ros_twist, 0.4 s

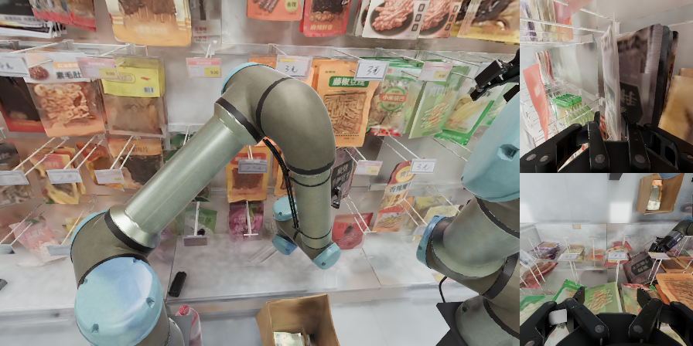R 368 -432 831, 45 0 -89, -1 100 0, 88. L 532 -166 453, 68 -68 27, 70 71 0, 38. Camera -255 203 1042, 82 -10 -57, -8 -99 6

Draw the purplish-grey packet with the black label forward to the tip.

right_twist: {linear: {x: 0.000, y: 0.000, z: 0.000}, angular: {x: 0.00, y: 0.00, z: 0.00}}
right_gripper: {position: 0.088}
left_twist: {linear: {x: -0.009, y: 0.015, z: 0.002}, angular: {x: 0.01, y: 0.01, z: -0.18}}
left_gripper: {position: 0.000}
